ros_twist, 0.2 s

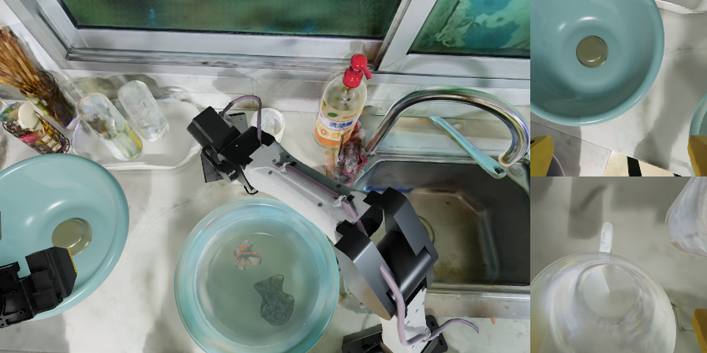R 446 -40 72, 41 -6 -91, -12 -99 1, 93. L 271 279 306, 45 1 -89, 1 -100 0, 86. Camera 140 0 754, 35 -12 -93, -29 -96 1

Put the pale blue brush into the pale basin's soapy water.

right_twist: {linear: {x: 0.000, y: 0.002, z: 0.013}, angular: {x: 0.01, y: -0.01, z: 0.00}}
right_gripper: {position: 0.094}
left_twist: {linear: {x: 0.000, y: 0.000, z: 0.000}, angular: {x: 0.00, y: 0.00, z: 0.00}}
left_gripper: {position: 0.086}
